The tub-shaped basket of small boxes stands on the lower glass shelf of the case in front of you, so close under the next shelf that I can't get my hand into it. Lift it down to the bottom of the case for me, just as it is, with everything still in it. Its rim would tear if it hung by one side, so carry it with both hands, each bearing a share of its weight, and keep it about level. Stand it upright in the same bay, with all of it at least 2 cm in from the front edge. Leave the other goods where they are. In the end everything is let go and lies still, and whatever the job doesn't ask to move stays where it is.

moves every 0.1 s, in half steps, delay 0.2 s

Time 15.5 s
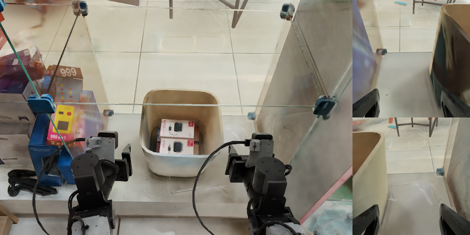C552 R542671353491531595599510506065 L461672354509534593600494493064

R501398428506506501500 L500388425511506507500
R503418448506506501500 L505412444511508507500
R501442460504506502500 L507436459509508507500
R505476478500506502500 L509464477507508505500
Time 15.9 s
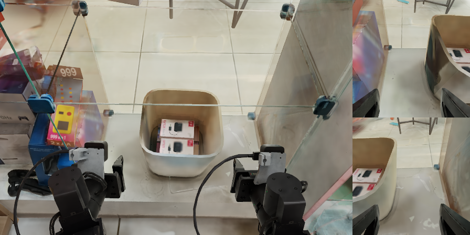C552 R542657336491534594599509507065 L459658338507536593600494494064

R503490490 L507478489505508505500
R504498499 L507490495503506504500
L505492495501504504500
L503494494
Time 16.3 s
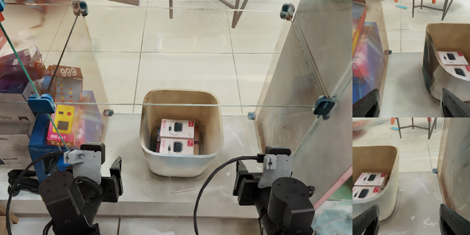C552 R542652333492532594599509506065 L460652335509534594600495492064

L503492494
L502492496
L502494498
hold
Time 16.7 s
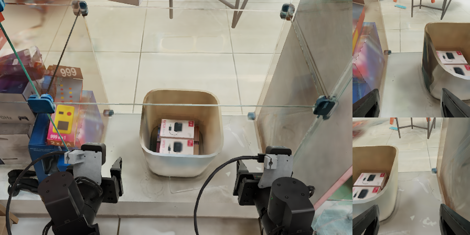C552 R542652333492532594599509505065 L460652335509534594600496491064

hold
hold
hold
hold
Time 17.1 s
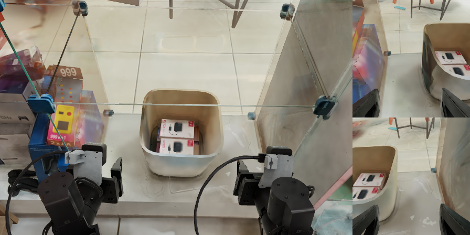C552 R542652332493532594599510504065 L461651334510533594600497491064

hold
hold
hold
hold
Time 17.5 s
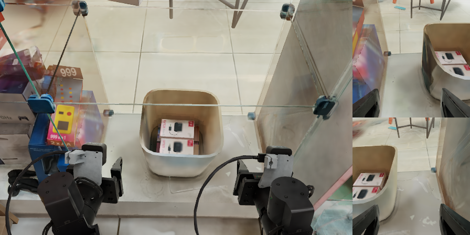C552 R542652333493533594599510504065 L461651334510533594600497491064

hold
hold
hold
hold
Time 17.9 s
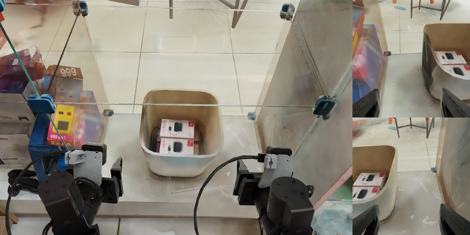C552 R542652333493533594599510504065 L461651334510533594600497491064

done
